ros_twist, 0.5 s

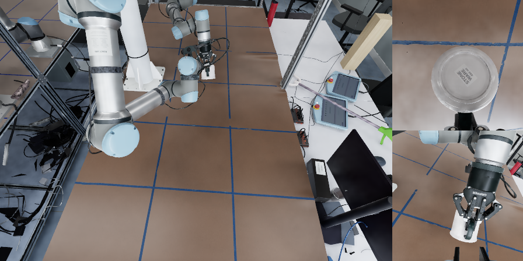R 395 -199 271, 17 76 -63, 93 9 36, 31. L 439 -78 170, 17 -40 -90, 99 5 16, 17. Camera 417 -1131 1001, -2 57 -82, 100 6 1

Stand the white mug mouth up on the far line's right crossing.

right_twist: {linear: {x: 0.000, y: 0.000, z: 0.000}, angular: {x: 0.00, y: 0.00, z: 0.00}}
right_gripper: {position: 0.032}
left_twist: {linear: {x: -0.015, y: -0.016, z: 0.090}, angular: {x: -0.66, y: -0.21, z: -0.11}}
left_gripper: {position: 0.000}
